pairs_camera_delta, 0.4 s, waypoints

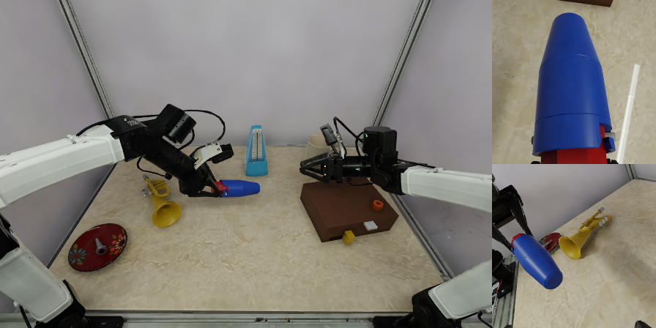R 161 9 644, -97 1 25, 24 -18 95, 71. L -82 61 607, 62 52 58, 29 54 -79, 34. Camera 659, 0 -77 -64

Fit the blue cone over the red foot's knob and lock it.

R: position x=-54 y=+9 z=-52 rotation rx=+9.3 ry=-15.2 rz=-1.0 grip=+1 | L: position x=+37 y=-43 z=-18 rotation rx=+7.1 ry=+22.1 rz=-0.5 grip=-34
